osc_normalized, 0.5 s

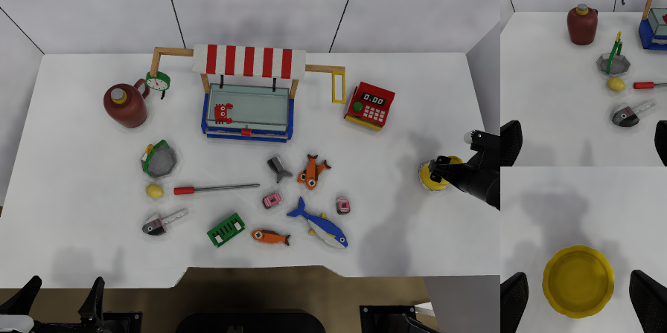R 333 -451 83, 48 -15 -86, -30 -96 0, 77. L 110 303 195, 86 -4 -51, -3 -100 2, 100. Camera 127 2 757, 31 -1 -95, -2 -100 0

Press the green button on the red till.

[0.195, 0.175, 0.281, 0.002, 0.009, 0.219, -0.42, 0.000, 0.000, 0.000, 0.000, 0.000, 0.000, -1.00]
